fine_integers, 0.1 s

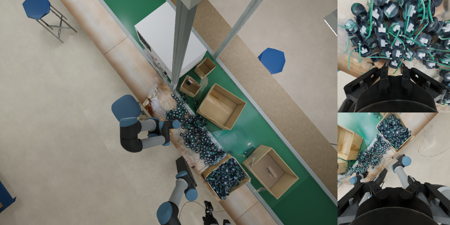R 93 -183 680, 0 0 -100, -66 -75 0, 85. L 237 308 26, -6 0 -100, 56 -83 -4, 32. Camera 222 382 1510, 3 4 -100, 82 -57 0
9281,-18341,67996,29383,-11002,-42,8496,23736,30831,2608,-29813,-9127,932,3210

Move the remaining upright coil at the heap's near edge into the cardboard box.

9284,-18345,67994,29383,-11003,-42,8495,23696,30675,4276,-29808,-9126,908,2
